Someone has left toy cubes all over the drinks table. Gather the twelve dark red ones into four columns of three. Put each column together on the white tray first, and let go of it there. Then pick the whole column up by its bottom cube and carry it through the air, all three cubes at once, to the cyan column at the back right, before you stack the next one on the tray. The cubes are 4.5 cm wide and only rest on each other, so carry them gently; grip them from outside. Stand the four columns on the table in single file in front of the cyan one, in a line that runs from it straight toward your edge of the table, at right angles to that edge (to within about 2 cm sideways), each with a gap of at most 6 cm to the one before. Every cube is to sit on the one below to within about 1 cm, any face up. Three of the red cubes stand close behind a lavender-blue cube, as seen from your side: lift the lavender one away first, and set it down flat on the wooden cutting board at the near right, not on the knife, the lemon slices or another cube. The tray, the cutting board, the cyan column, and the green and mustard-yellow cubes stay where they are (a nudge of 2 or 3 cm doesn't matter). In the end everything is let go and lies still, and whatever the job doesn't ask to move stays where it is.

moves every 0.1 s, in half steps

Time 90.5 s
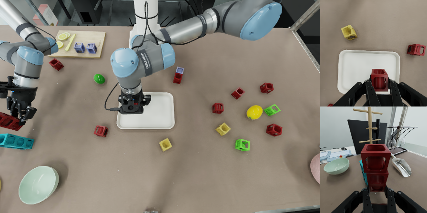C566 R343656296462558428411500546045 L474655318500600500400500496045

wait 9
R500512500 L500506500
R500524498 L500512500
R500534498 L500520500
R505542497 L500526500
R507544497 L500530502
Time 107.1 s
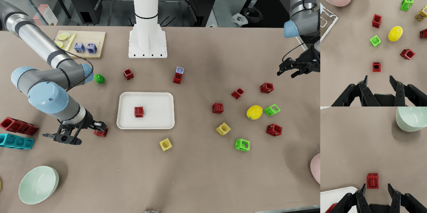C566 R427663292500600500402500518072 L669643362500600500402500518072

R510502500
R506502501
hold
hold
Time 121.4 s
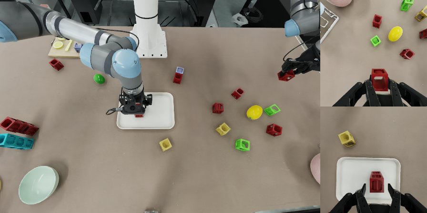C566 R476656318499600500400499496072 L669642362500600500402500518045

R501448496
R501448496
R501448496
R501460496
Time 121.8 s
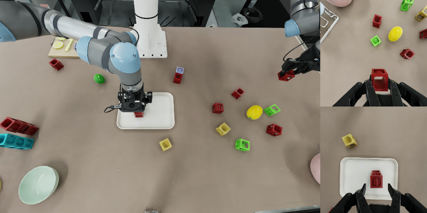C566 R476651318499600500400499496072 L669642362500600500402500518045

R500472498
R500482498
R500490498
R500492498
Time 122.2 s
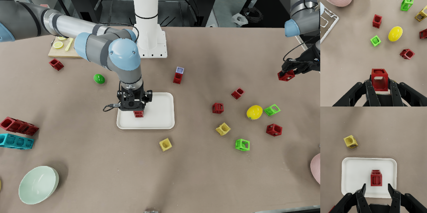C566 R476649318499600500400499496072 L669642362500600500402500518045

R501494496
R501496496
R500498498
R500498498
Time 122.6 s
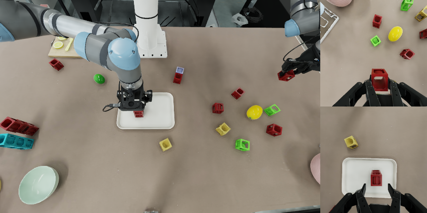C566 R476648318500600500400500496072 L669642362500600500402500518045

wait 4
R514508512502502498500
R556522547505508497500
R615544598511516496500
R677566664519524495500
R656558645517520494500
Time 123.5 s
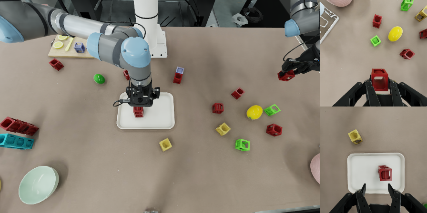C566 R487652327502600504400502501072 L669642362500600500402500518045

R691564693523526495500
R643548651517520496500
R674552700523526497500
R632538658516520498500
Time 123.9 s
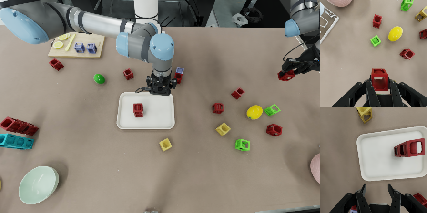C566 R507658347504599511401503511072 L669642362500600500402500518045

R657538702522524499500
R666534727524526500500
R633526688520522501500
R625520689520522501500
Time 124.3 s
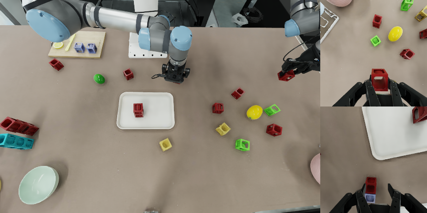C566 R526662371506598519402502521072 L669642362500600500402500518045

R596514652516516502500
R566510609512512502500
R542508571508508501500
R522506542
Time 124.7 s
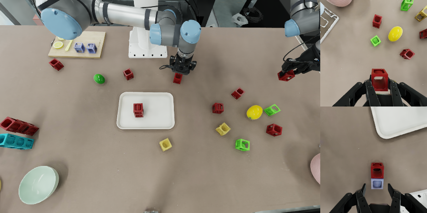C566 R535663385507597524404500527072 L669642362500600500402500518045

R511504524
R504504513
R501504508
R501504506
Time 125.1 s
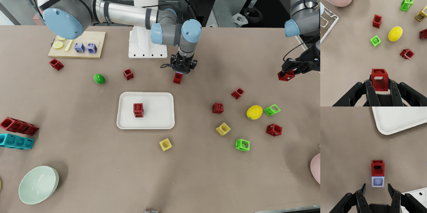C566 R536663387507597525404500528072 L669642362500600500402500518045

hold
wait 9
R495506503
R493516507
R493526507
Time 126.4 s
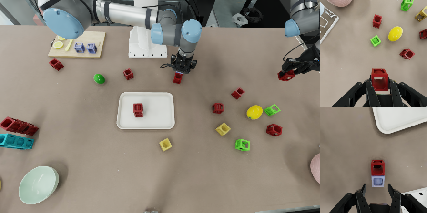C566 R536664387507597525404500528072 L669642362500600500402500518045

R493536509
R493544507
R493548505
R495548505
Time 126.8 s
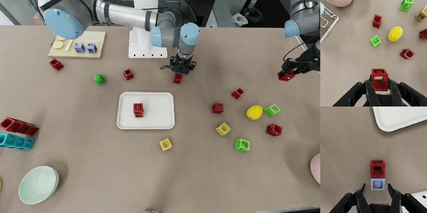C566 R536668388508597525404500527072 L669642362500600500402500518045

R495550503
R495546503500500502488
R495542503500500500488
R497528504500500500488
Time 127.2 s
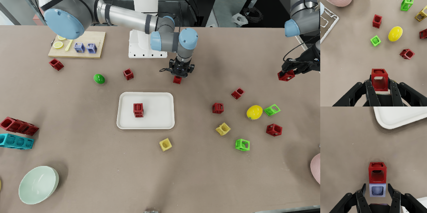C566 R535673388507597525404500527067 L669642362500600500402500518045

R499514504
R499508504500500500460
R497504504500500500460
R497504504500500502460
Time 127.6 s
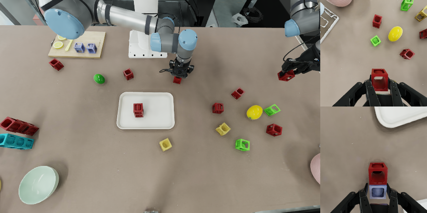C566 R535674388508597525404501527053 L669642362500600500402500518045

R497504504500500502460
R497504504500500502460
R497504504502500500460
R497504504502500500460
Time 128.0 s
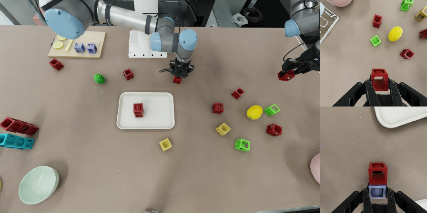C566 R535674388507597524404500527046 L669642362500600500402500518045

R497504504502500500460
R498504502
R498504502
R498504500
R498504500
R496494499
R496482499
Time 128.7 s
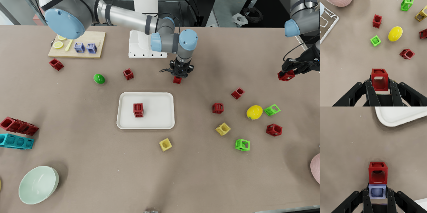C566 R535674388507597525404500527046 L669642362500600500402500518045

R496472499
R498464500
R498460498
R498458498
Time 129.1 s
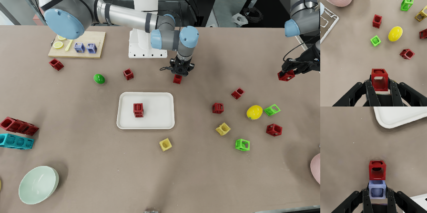C566 R535670389507597525404500527045 L669642362500600500402500518045

R498456498
R498456498
R497456495
R497456495
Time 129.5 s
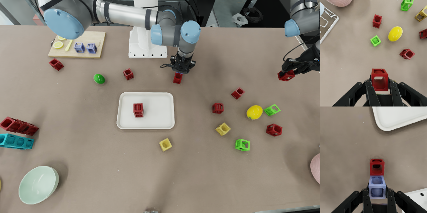C566 R535665389507597525404500527045 L669642362500600500402500518045

R497468495
R497478495
R498488498
R498494498
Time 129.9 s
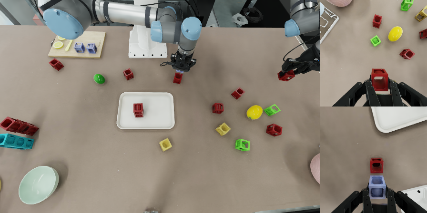C566 R535662389507597525404500527045 L669642362500600500402500518045

R498496498
hold
hold
hold
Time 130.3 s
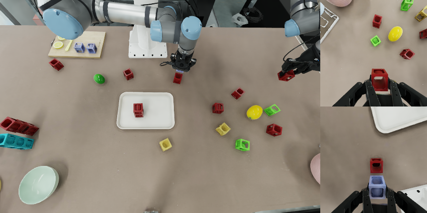C566 R535661388507597525404500527045 L669642362500600500402500518045

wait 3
R500494500
R500486500
R500478500
R500472500
R500468500
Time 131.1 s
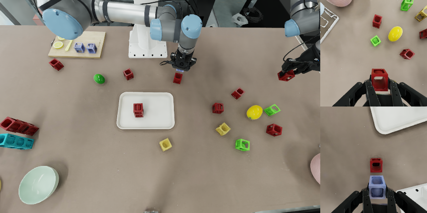C566 R535659388507597525404500527045 L669642362500600500402500518045

R502466500
R502472500
R502480500
R504486501
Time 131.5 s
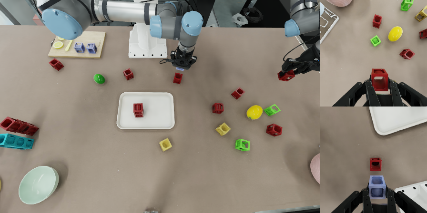C566 R534656388507597525404500527045 L669642362500600500402500518045

R504490501
R504492501
R504494501
R504496501
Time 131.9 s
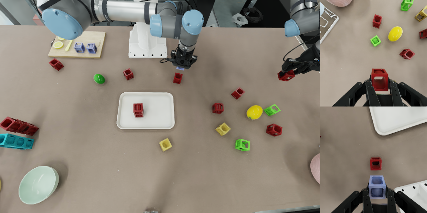C566 R535655388507597525404500527045 L669642362500600500402500518045

hold
hold
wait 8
R492502501
R471504504
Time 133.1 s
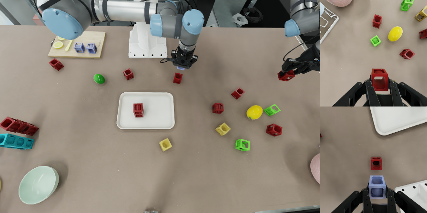C566 R535655388507597525404500527045 L669642362500600500402500518045

R438506507500496500490
R399504511
R360502517500492500490
R322496524500490500490
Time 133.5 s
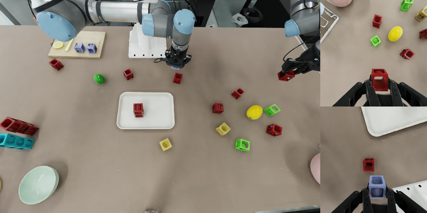C566 R525656390507597525403500526045 L669642362500600500402500518045

R289484529500490500490
R266472535500488500490
R251456541500488500490
R305460533500490500490
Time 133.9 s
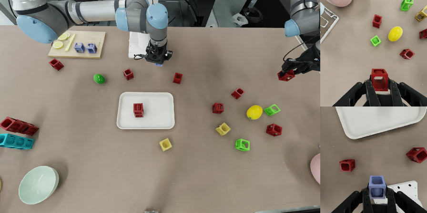C566 R498654394506597526402500521045 L669642362500600500402500518045

R305450535500490500490
R308440538500490500490
R304432541500490500490
R312426540500492500490
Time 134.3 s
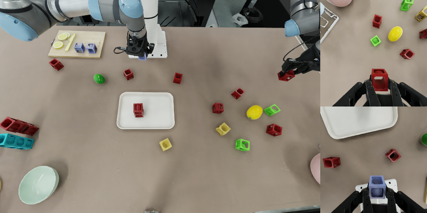C566 R475647398504597526401500517045 L669642362500600500402500518045

R337430536500492500490
R374444527
R418462518
R452476511
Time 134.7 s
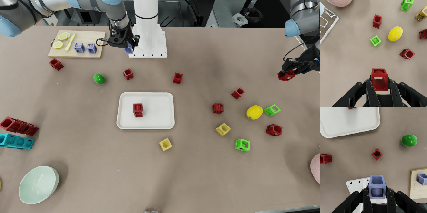C566 R459641402504597526401500514045 L669642362500600500402500518045

R475486506
R487492504
R494496501
R496496501
